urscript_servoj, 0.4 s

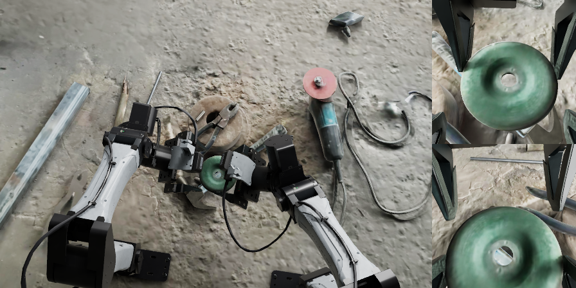R joints 28 80 44 -16 -43 -42, 235 24 119, 7 81 -58, 100 -9 0, 91. L joints -2 85 52 -54 54 86, 241 86 122, 1 -81 -58, -100 -2 1, 98. Camera 47 17 1049, 27 4 -96, 15 -99 0
servoj([0.4871, 1.3997, 0.7594, -0.2848, -0.7494, -0.7300]) # right
rq_move(18) # right
servoj([-0.0308, 1.4866, 0.9133, -0.9441, 0.9446, 1.4960]) # left
rq_move(2) # left

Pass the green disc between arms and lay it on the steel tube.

rq_move(32) # right
servoj([-0.1024, 1.5614, 0.9603, -0.9497, 0.9539, 1.5333]) # left
rq_move(1) # left
